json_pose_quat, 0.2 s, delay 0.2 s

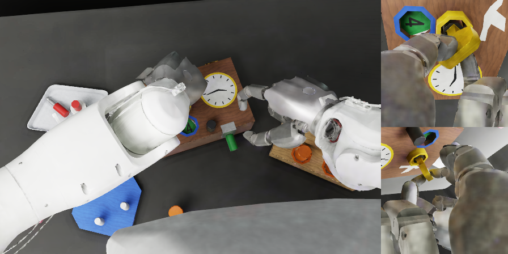R 405 -86 160, 0 50 -87, -100 0 0, 40, tips -50 -73 198, -47 -119 197, -22 -77 97, -3 -81 92, 17 -86 82. L 471 26 112, 11 17 -98, 88 -47 2, 8, tips -38 92 189, -38 107 190, -17 81 98, 1 83 91, 21 85 83. Camera 196 38 899, 27 -3 -96, -10 -99 0
{"right": {"position": [0.405, -0.086, 0.160], "rotation": [0.181, -0.684, 0.682, 0.183], "gripper": 0.040, "thumb": [-0.050, -0.073, 0.198], "index": [-0.047, -0.119, 0.197], "middle": [-0.022, -0.077, 0.097], "ring": [-0.003, -0.081, 0.092], "little": [0.017, -0.086, 0.082]}, "left": {"position": [0.471, 0.026, 0.112], "rotation": [0.042, -0.852, -0.514, -0.091], "gripper": 0.008, "thumb": [-0.038, 0.092, 0.189], "index": [-0.038, 0.107, 0.190], "middle": [-0.017, 0.081, 0.098], "ring": [0.001, 0.083, 0.091], "little": [0.021, 0.085, 0.083]}}

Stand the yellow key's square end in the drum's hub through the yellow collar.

{"right": {"position": [0.405, -0.086, 0.161], "gripper": 0.042, "thumb": [-0.050, -0.074, 0.198], "index": [-0.047, -0.118, 0.197], "ring": [-0.003, -0.081, 0.091]}, "left": {"position": [0.472, 0.025, 0.112], "rotation": [0.034, -0.876, -0.473, -0.089], "gripper": 0.000, "index": [-0.038, 0.107, 0.189], "middle": [-0.018, 0.081, 0.098]}}
